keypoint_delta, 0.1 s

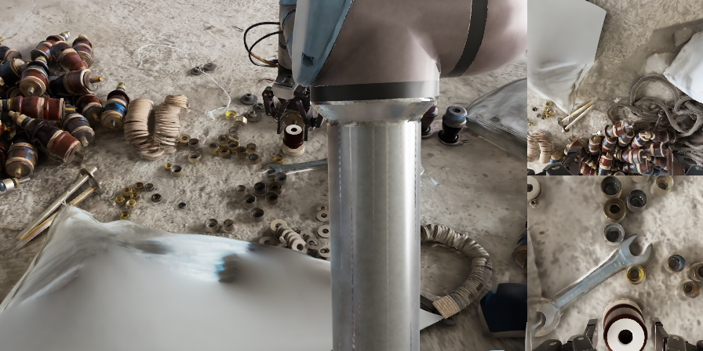R 67 661 859, 0 100 0, -92 0 38, 57. L -489 301 354, -13 88 46, -95 2 -31, 88. Camera 714, 0 68 74, 100 0 0

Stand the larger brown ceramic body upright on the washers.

R513459496502499520510499516
